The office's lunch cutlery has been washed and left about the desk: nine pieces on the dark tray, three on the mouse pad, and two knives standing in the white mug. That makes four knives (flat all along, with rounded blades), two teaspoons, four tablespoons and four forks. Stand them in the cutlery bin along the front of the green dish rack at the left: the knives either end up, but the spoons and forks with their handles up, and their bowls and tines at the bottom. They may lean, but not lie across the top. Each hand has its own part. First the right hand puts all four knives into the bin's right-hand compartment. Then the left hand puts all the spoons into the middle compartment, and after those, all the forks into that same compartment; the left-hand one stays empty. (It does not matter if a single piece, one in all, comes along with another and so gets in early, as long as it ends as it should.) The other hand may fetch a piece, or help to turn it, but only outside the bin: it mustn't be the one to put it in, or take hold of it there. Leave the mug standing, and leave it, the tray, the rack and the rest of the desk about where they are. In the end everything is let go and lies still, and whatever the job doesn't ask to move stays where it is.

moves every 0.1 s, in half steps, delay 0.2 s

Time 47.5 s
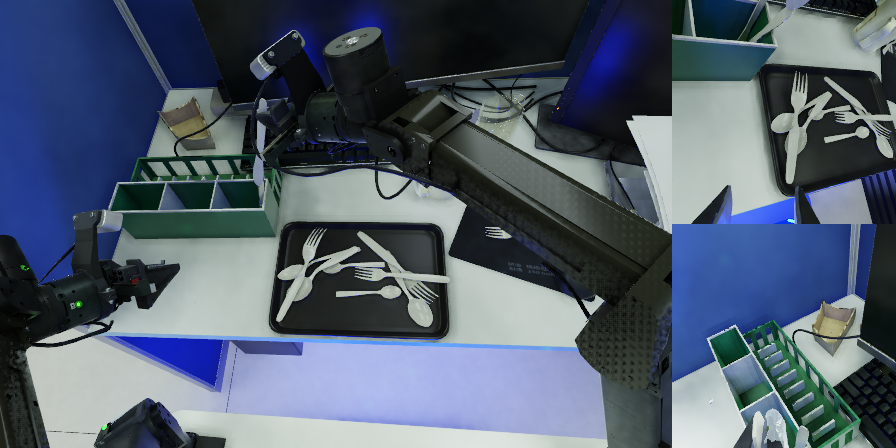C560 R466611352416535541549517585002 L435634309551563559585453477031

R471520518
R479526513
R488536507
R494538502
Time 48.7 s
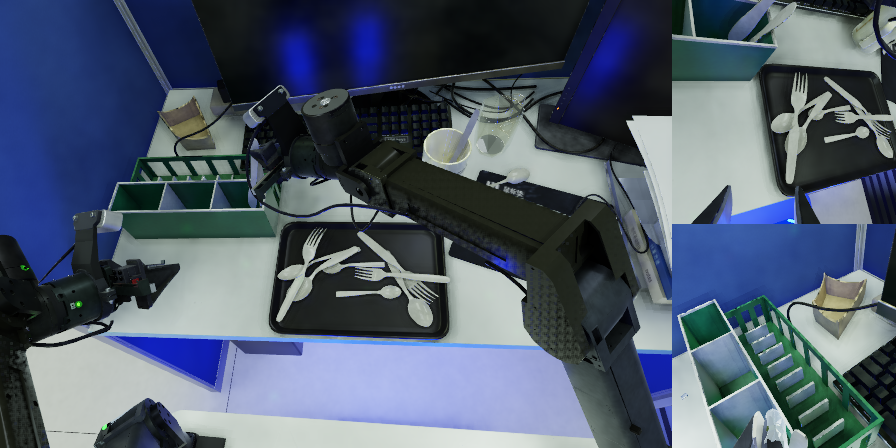C560 R458635356416536542550518585002 L435634309551563559585453477031

R500522500
R500514500
R500512498
R500514498
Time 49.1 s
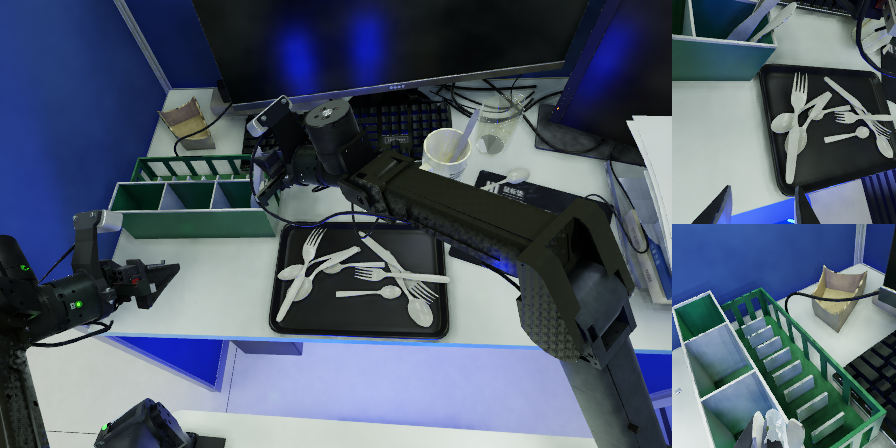C560 R458639357416536542550518585002 L435634309551563559585453477030

R500514500
R500514500
R500512498
R500506498
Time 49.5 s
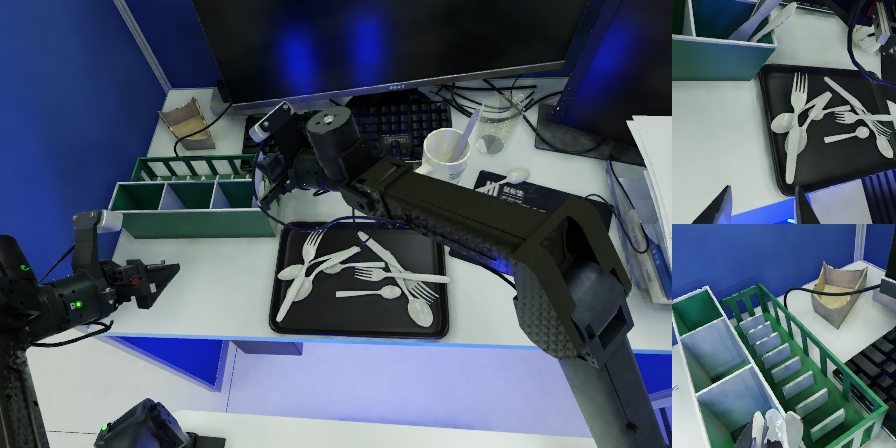C560 R458642357416535542550518585002 L435634309551563559585453477030

hold
hold
hold
hold
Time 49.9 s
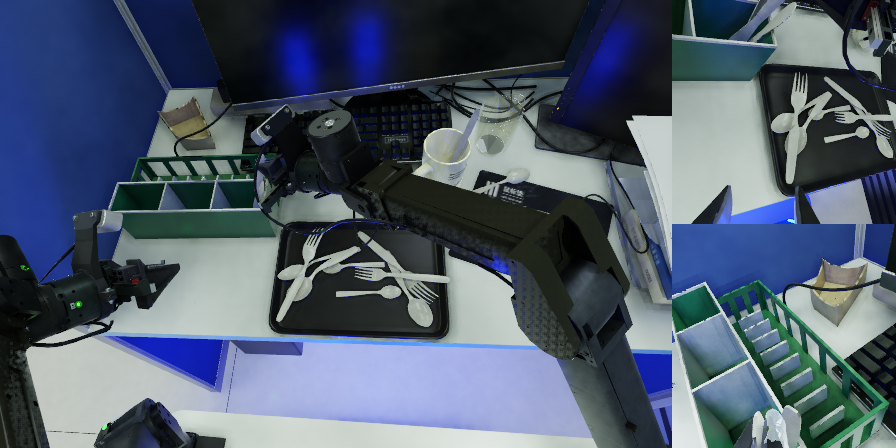C560 R459644357416535542550518585002 L435634309551563559585453477031

hold
hold
hold
hold
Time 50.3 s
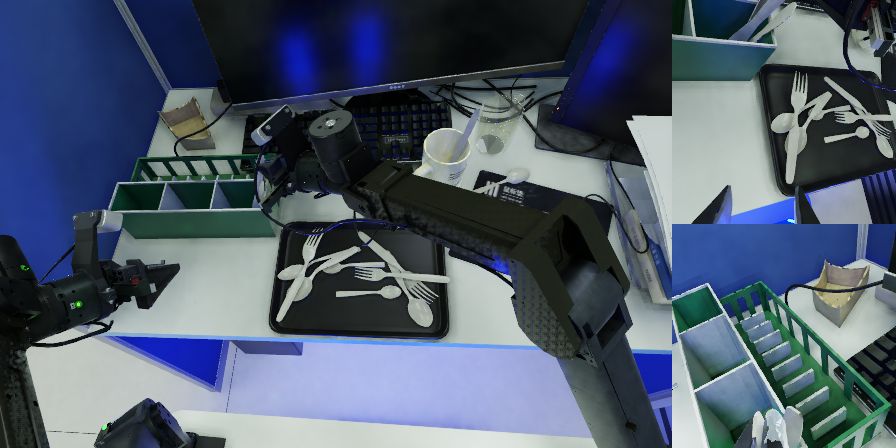C560 R458643356416535541549518585002 L435634309551563559585453477031

R500500500500500500516
R500500502500500500516
R506496498500500500511
R512492495
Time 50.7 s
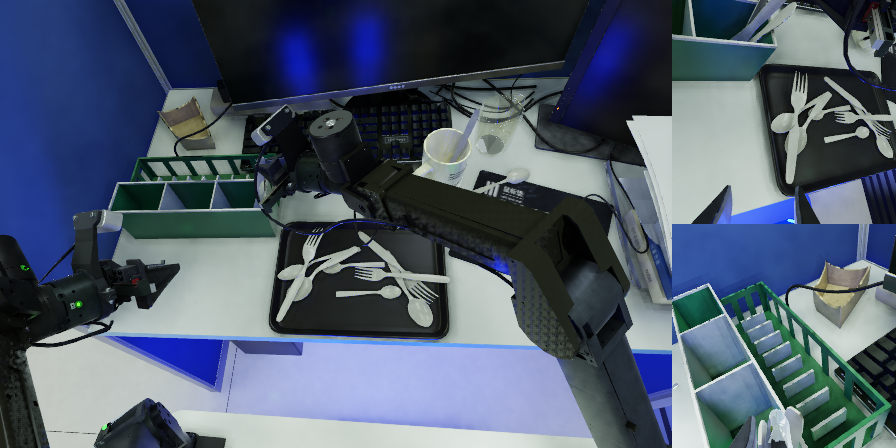C560 R458643356416534541549518585011 L435634309551563559585453477031

R523478486
R533458478
R535446478
R535448480500502500500
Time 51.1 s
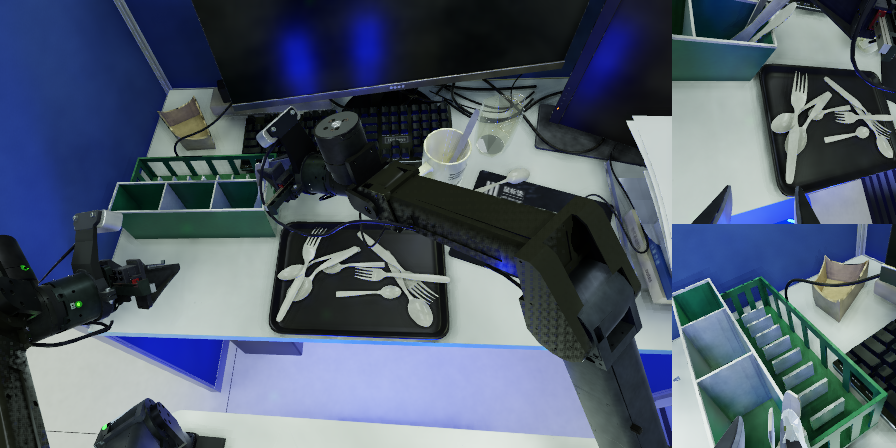C560 R461642355416535541549518585017 L435634309551563559585453477031

R540460499496508498500
R545466517494514496500
R558476528492518495520
R566478530492520495520
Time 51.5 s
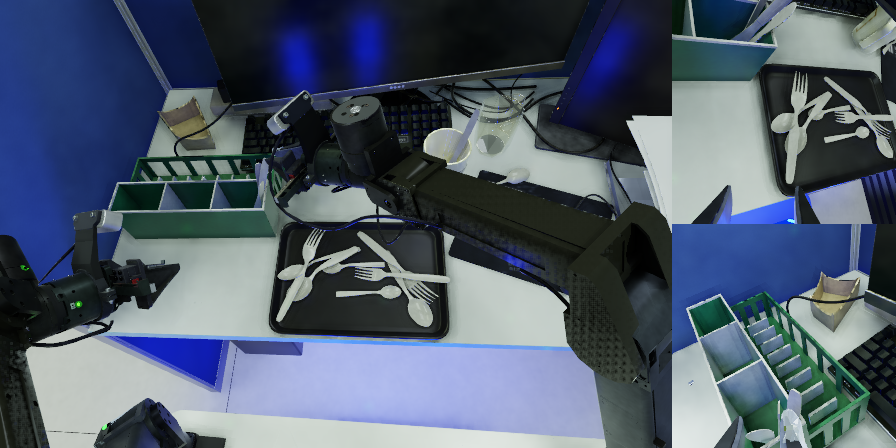C560 R468633353416534543550518585017 L435634309551563559585453477031

R572478523492520497511
R573484515492522497500
R573492511490522497500
R575494509490520497500
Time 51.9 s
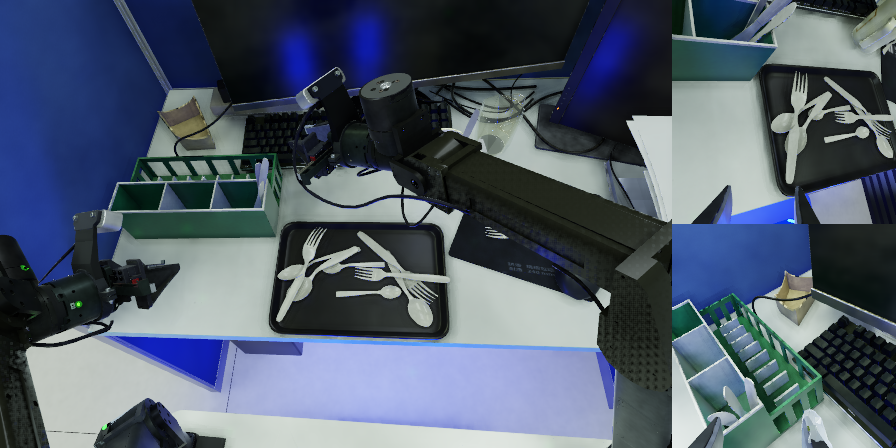C560 R480628358422538550560519578036 L435634309551563559585453477031

R577494509490520497500
R577496509492520495500
R574498505492520495500
R576502505490520497500
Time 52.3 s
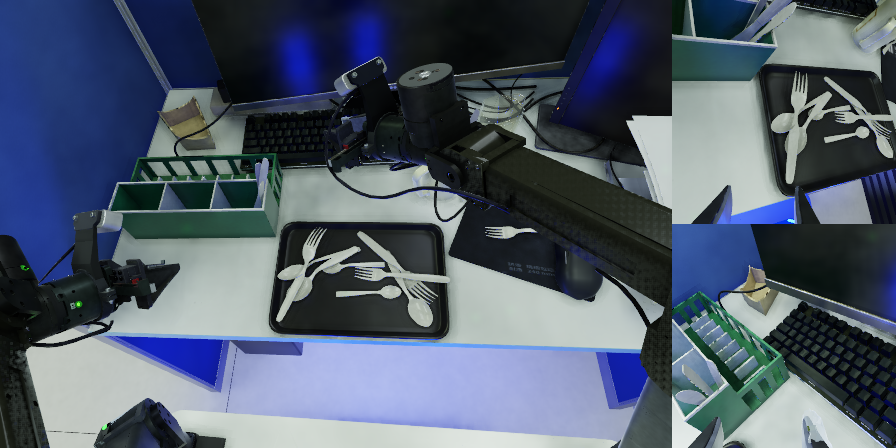C560 R493626360429541557569521569036 L435634309551563559585453477031

R576504503490522497500
R576504503490522497500
R576506503492520497500
R578508505492520497500
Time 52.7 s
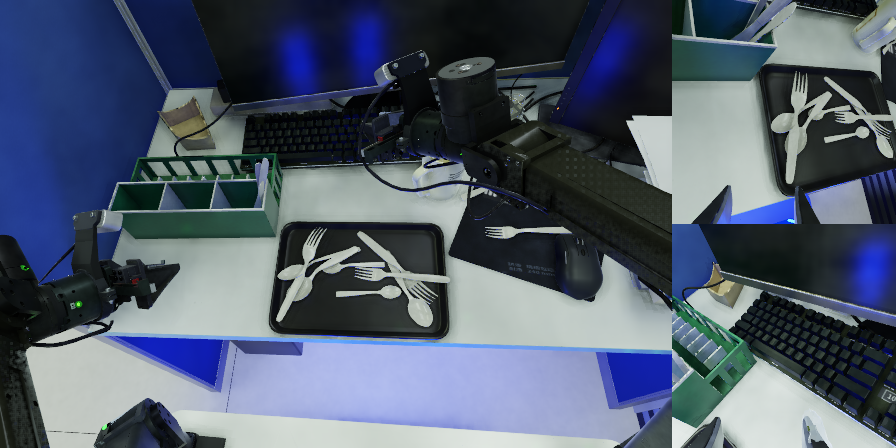C560 R507626361437546563577523560036 L435634309551563559585453477030

R576510505490520495500
R576512503490520495500
R576514503492520497500
R576518503492522497500
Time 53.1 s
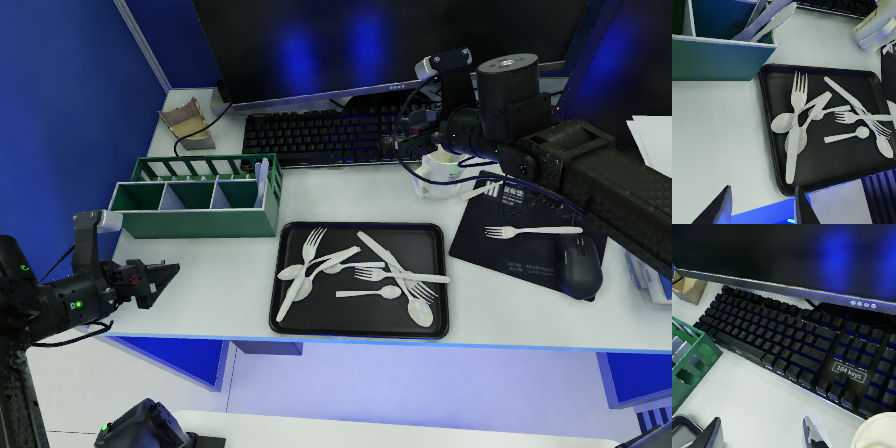C560 R521627362446549568584523550036 L435634309551563559585453477030

R574520505490520497500
R573522507490520497500
R546516503494514496500
R538518503494512496500
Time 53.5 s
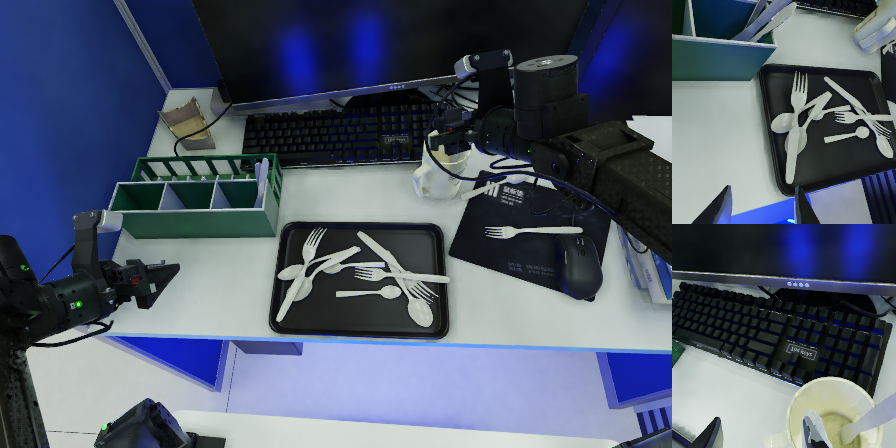C560 R535629363455553572589523538036 L435634309551563559585453477030

R538518505494512498500
R543520507494512498500
R528516502494510498500
R518516503496508498500
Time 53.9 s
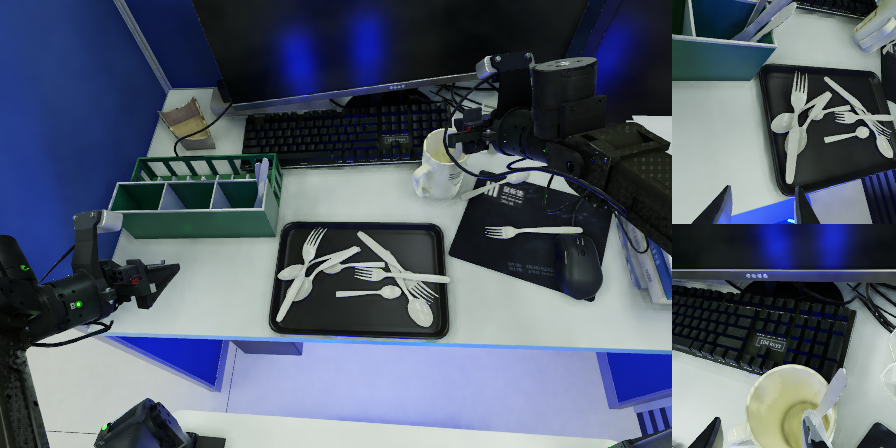C560 R543632364462556574592522531036 L435634309551563559585453477030

R516520505494508498500
R520520507496508498500
R518518507496508498500
R516516507496508500500
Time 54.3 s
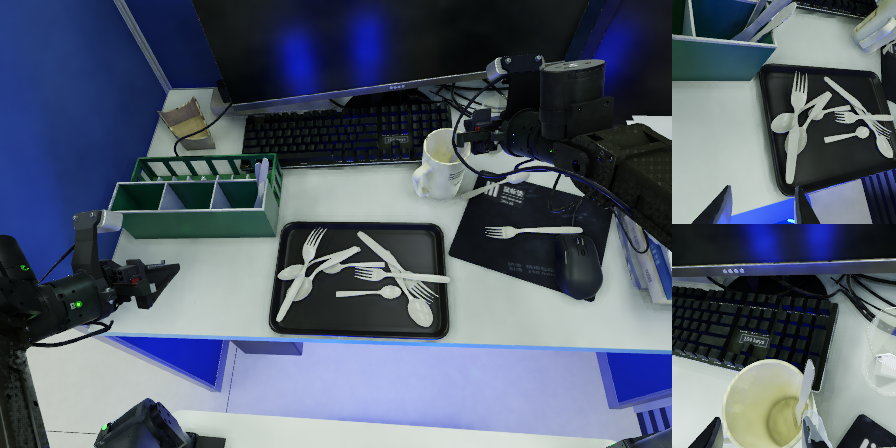C560 R546634365465557574593522528036 L435634309551563559585453477030

R514516507496506500500
R514516507496506498500
R514514505496506498500
R510512503
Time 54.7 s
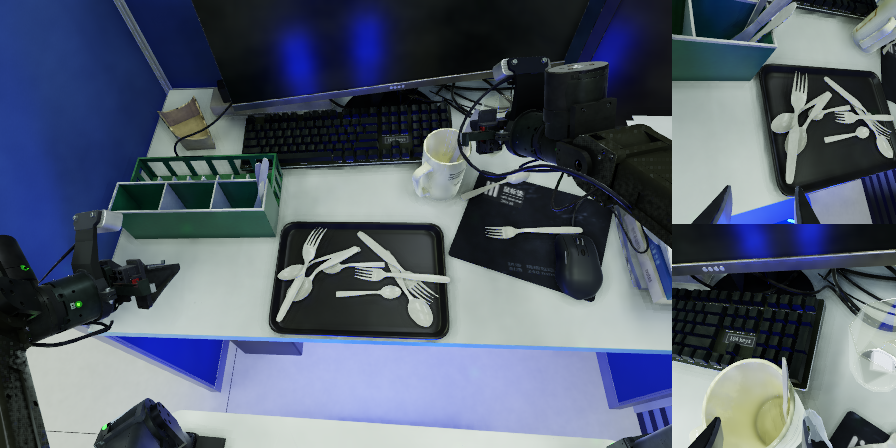C560 R549636366467558574594522524036 L435634309551563559585453477030

R506506502
R504506502
R504504502
R504504500
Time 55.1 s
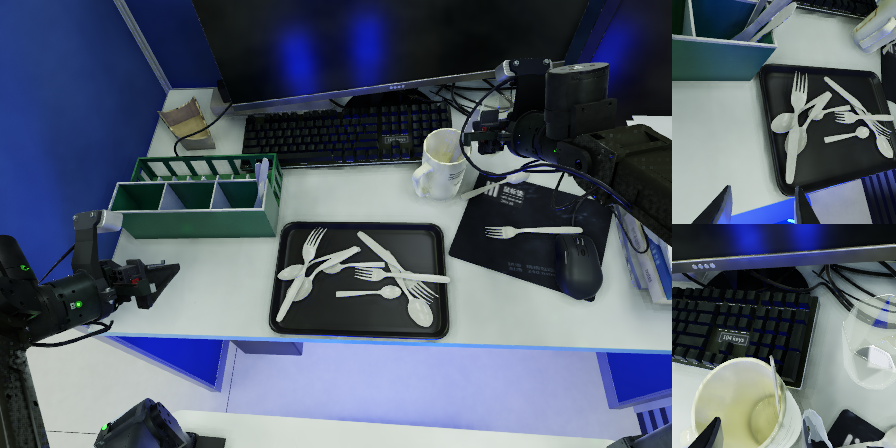C560 R550637367468559574595522523036 L435634309551563559585453477030

R504504500
R502504500
hold
hold
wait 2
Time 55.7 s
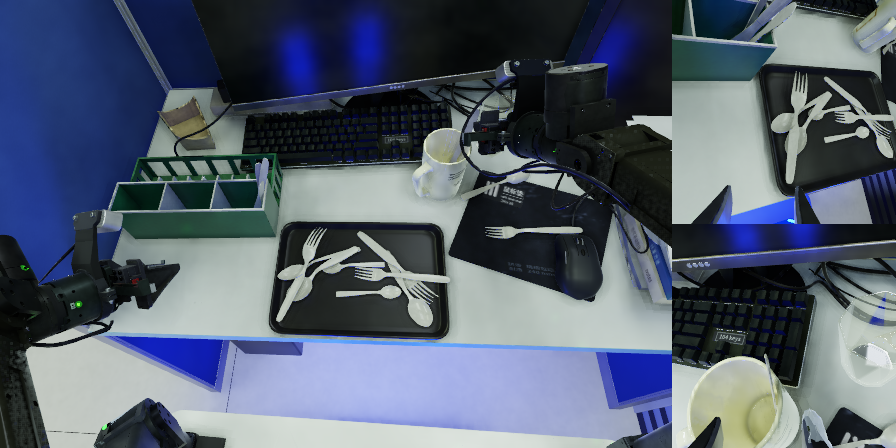C560 R551638367469560574595522522036 L435634309551563559585453477030

hold
R495508510500496500500
R491516521500490502500
R486526535498484502500
R481528545500478502500
R482526537502482502500
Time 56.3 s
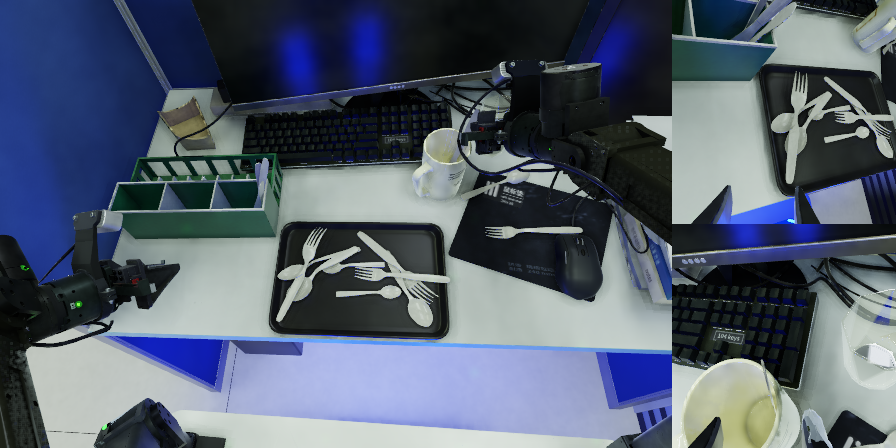C560 R550641369467561572594523524036 L435634309551563559585453477030

R484520527502490500500
R489504515502494500464
R490496507504496500464
R496496502502496500479
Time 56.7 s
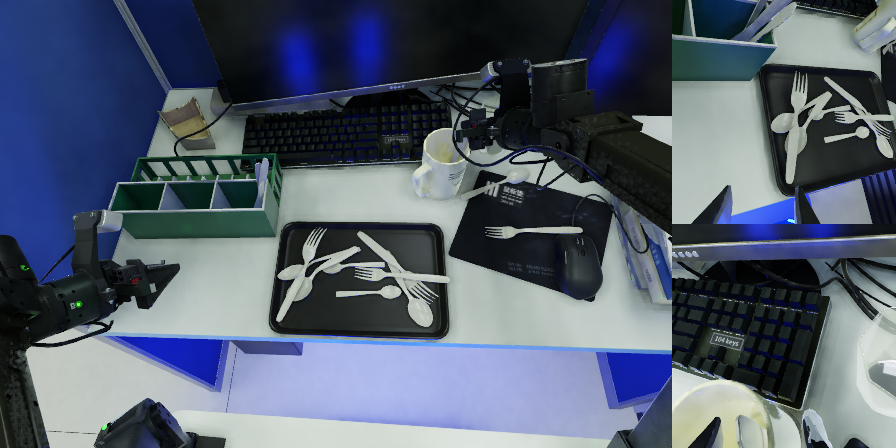C560 R548646376462561569592524530029 L435634309551563559585453477030

R496498500
R498498500
hold
R500490500
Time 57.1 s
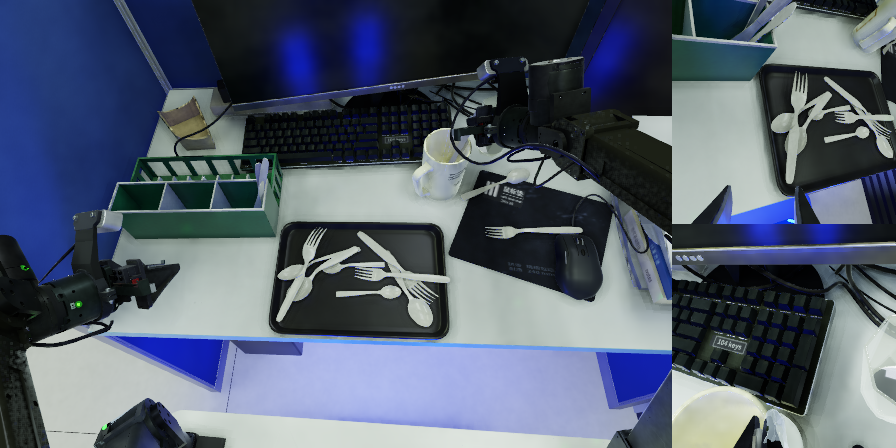C560 R547646376461561569592524531002 L435634309551563559585453477030

R502484502
R506466504
R506452504
R506436502
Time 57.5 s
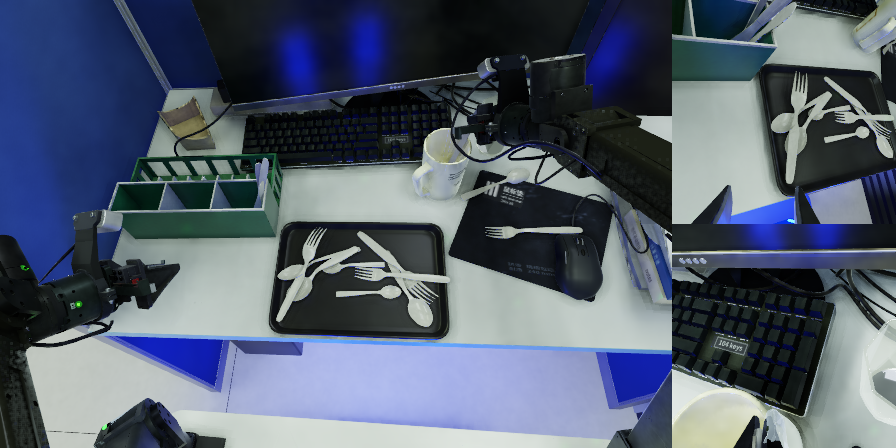C560 R547644377461561569592524532002 L435634309551563559585453477030

R508428499
R508424499
R508426497
R508428497
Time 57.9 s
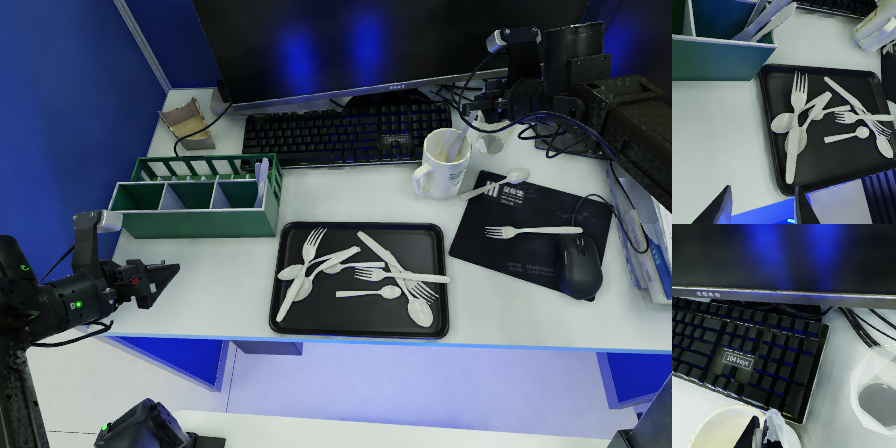C560 R549633378461561569592523532002 L435634309551563559585453477030

R508430497
R508434497
R508442497
R504468496
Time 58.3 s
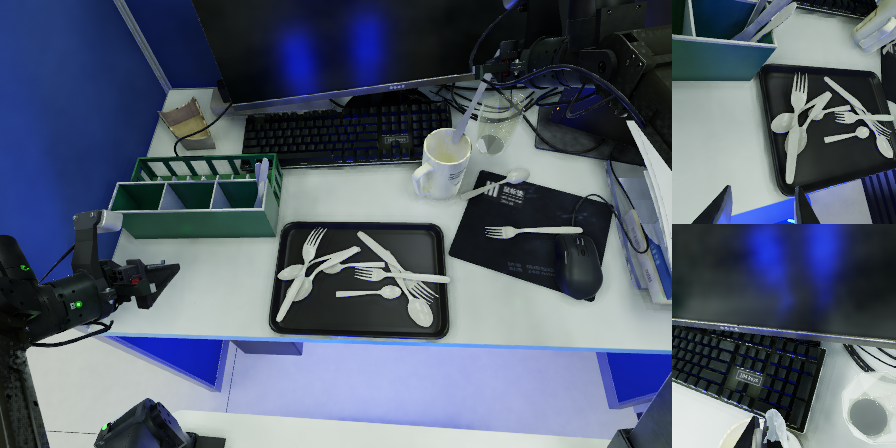C560 R550618379461559570592523532002 L435634309551563559585453477030

R500494494
R498508496
R498504498
hold
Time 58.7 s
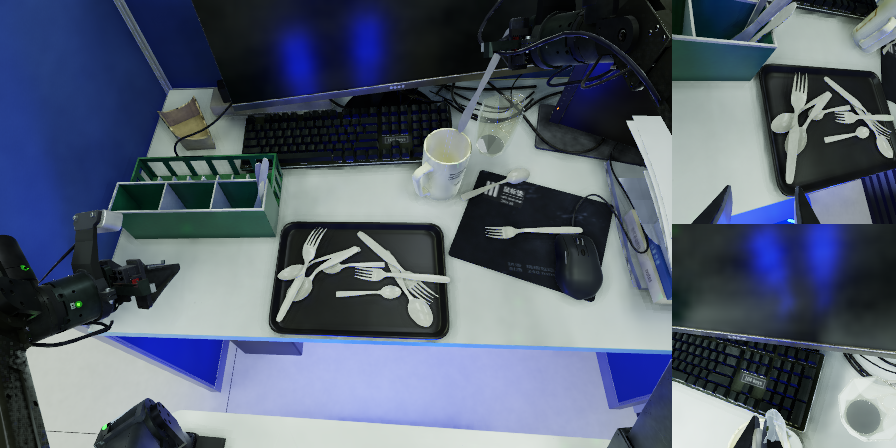C560 R551611379461560570592523532002 L435634309551563559585453477030

hold
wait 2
R491500491502498502499
R483496483502496502499
R466488466504492502499
